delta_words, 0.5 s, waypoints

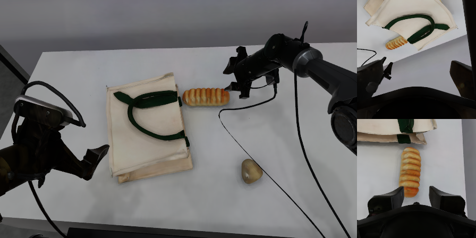R 74 610 496, -48 82 33, 2 -36 93, 46. L -243 416 228, 25 70 67, -84 -18 51, 99. Camera 733, -11 85 52, 99 13 0

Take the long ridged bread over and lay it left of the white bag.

R left 29 down 32 away 16 tipnear 7 open 54 L right 0 tipaway 0
